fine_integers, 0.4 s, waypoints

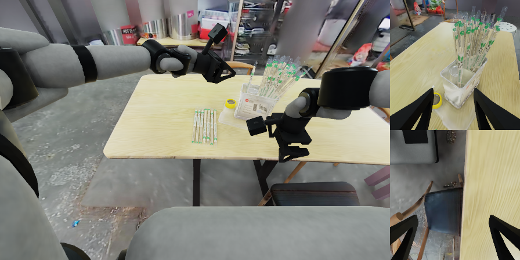R 356 -192 84, 3 -2 -100, 100 -2 3, 89. L 574 -58 217, 32 -88 -34, -94 -33 -2, 49. Base. Camera 64 58 458, 69 -1 -72, 0 -100 0
35623,-19167,8362,22176,21781,120,8896,57365,-5750,21664,17454,-12501,12405,4936,0,0,0

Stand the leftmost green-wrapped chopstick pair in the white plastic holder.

35624,-19169,8361,22192,21750,116,8888,57163,-5513,21842,17437,-12514,12355,5008,-28,0,1
